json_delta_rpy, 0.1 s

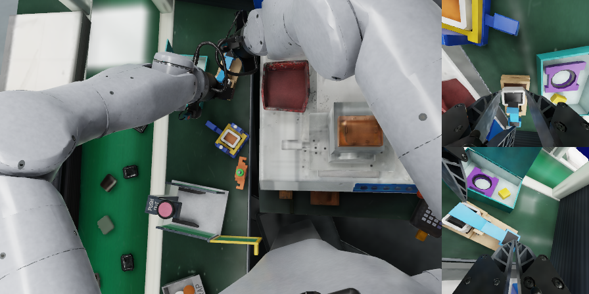R 527 -19 16, 40 38 -83, 91 -20 35, 0. L 450 45 8, 17 -25 -95, 61 79 -9, 41. Camera 136 -40 829, 20 15 -97, -31 -93 -21

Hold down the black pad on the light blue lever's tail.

{"left": {"position": {"x": -0.3, "y": -0.2, "z": -0.4}, "grip": 0.00}}
